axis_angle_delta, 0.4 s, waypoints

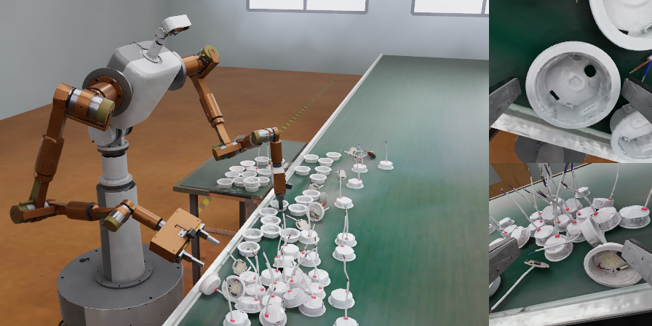R 427 -459 108, 93 0 -37, -11 -96 -27, 84. L 474 128 30, 8 3 -100, 38 -93 1, 84. Camera 991 -1671 874, -33 88 -34, 94 35 0

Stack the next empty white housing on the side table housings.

right rotation: -0.96 -0.16 0.23 0.1; gripper: 8.4
left position: -0.2 0.0 -0.4; rotation: -0.07 0.14 0.99 0.4; gripper: 6.7
